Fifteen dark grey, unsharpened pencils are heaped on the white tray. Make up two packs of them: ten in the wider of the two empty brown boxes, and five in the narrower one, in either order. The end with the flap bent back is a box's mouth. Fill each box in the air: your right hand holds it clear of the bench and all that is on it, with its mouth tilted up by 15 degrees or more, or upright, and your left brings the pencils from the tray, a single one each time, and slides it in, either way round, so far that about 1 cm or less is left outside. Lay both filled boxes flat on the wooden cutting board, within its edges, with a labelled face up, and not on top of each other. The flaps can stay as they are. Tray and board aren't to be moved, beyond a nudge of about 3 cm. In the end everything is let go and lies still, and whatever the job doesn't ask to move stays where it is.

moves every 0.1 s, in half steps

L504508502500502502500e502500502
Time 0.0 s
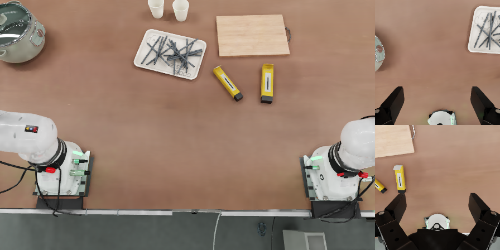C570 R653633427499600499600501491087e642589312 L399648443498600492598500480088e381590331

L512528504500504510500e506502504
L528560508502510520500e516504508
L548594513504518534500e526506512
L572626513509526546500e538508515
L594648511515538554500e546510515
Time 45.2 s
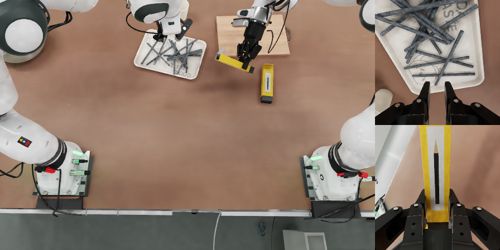C570 R555731398470549418457570557030e635632375 L472725432482597518445506417022e404604349

L450550535474520478500
L456554535474518478500
L459558539474520478500
L461562545476520476500
L467558544478518476500
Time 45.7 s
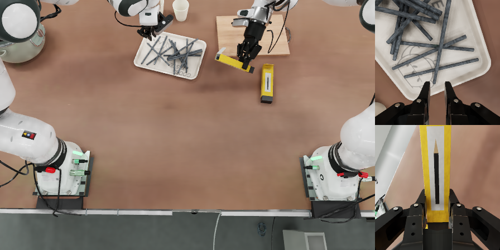C570 R555731398470549418457570557030e635632375 L459733439492599506431499427022e397606356

L471562548478518476500
L475566550478518476500
L491556540482512478500
L498562532484508480500
L504562526486504482500
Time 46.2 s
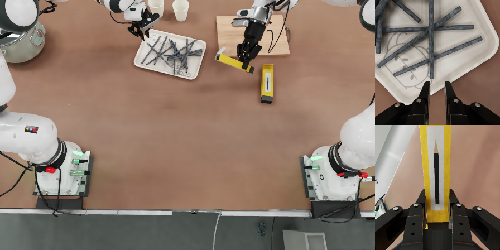C570 R555731398470549418457570557030e635632375 L450742446500600496422498437022e390613365

L510550518490502486500
L516550512492498488500
L518548508494496488500
L520544508496496490500
L518542508496494490500
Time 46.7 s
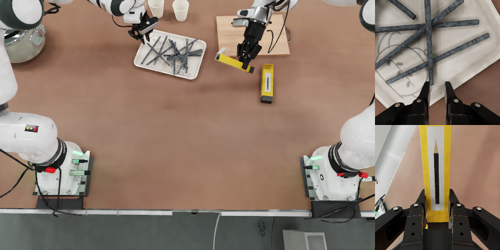C570 R555731398470549418457570557030e635632375 L450750447502600493420498439022e390618370

L516538508498494492500
L514536508498494492500
L514532510498494492500
L512532510498494494500
L510532510498494494500
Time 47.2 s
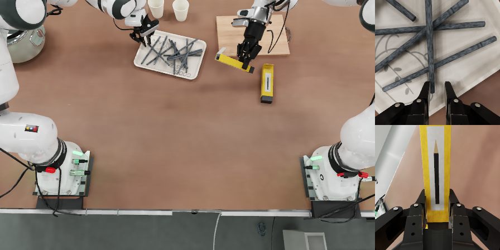C570 R555731398470549418457570557030e635632375 L451753446504600492421498439022e390620371

L510530510500494494500
L510528512500494494500
L508522512500494496500
L506520512500496496500
L506516512500496496500
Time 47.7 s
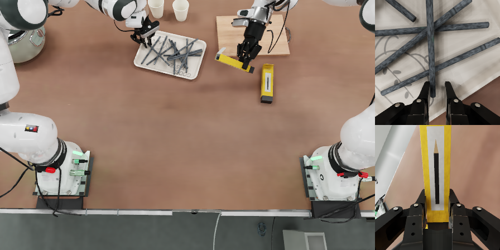C570 R555731398470549418457570557030e635632375 L451755446504600492421499439022e390621372

L506516512500496496500
L506516512500494496500
L504516510500494496500
L504512506
L504506502
L504504500
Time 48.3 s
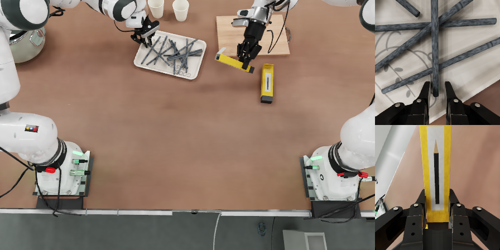C570 R555731398470549418457570557030e635632375 L451757448506600492422500438022e390623373

L504504500
L504504500
L504504500
L504504500
L504504500
L504504500
L504504500
L504504500
L504504500
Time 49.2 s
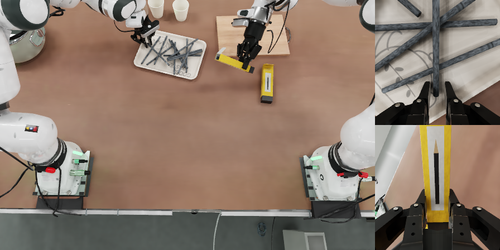C570 R555731398470549418457570557030e635632375 L451757448506599492422500437022e390623373

L504502500500502500478
L504500500500502500478
L502500498500502502480
L500500496500502502493
L500500496500500502493
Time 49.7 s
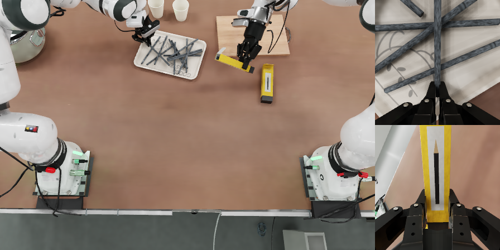C570 R555731398470549418457570557030e635632375 L452757448507599492422500437007e390623373

L500500496500500502493
L498494496
L498488496
L500466494
L500444492
L506416482506494506493
L508392472510488512493
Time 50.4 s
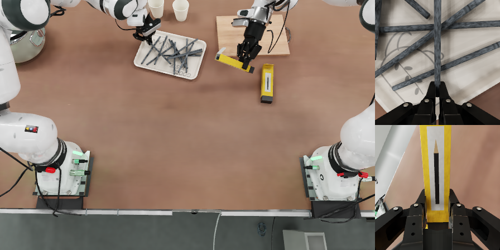C570 R555731398470549418457570557030e635632375 L454753450507600495423502437007e391621372

L511380450516480520493
L511378430522474528493
L505386420528472534493
L497394420535470538493
L491398422537470538493
